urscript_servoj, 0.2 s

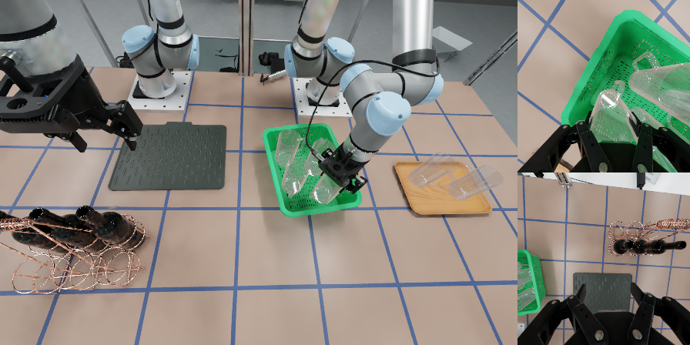R joints 90 -84 84 -95 -93 -5, 561 -246 348, 6 -3 -100, 8 -100 4, 88. L joints -84 -99 -116 -54 90 56, 505 294 112, -1 0 -100, -77 -64 1, 74. Camera 819 22 710, -50 6 -86, 2 100 6
servoj([1.5793, -1.4688, 1.4694, -1.6602, -1.6162, -0.0830]) # right
rq_move(0) # right
servoj([-1.4608, -1.7360, -2.0197, -0.9415, 1.5662, 0.9786]) # left
rq_move(40) # left

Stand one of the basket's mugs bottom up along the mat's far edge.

servoj([1.5663, -1.5289, 1.5497, -1.7382, -1.5154, -0.1523]) # right
servoj([-1.4615, -1.6579, -1.9316, -1.1068, 1.5662, 0.9779]) # left
rq_move(155) # left
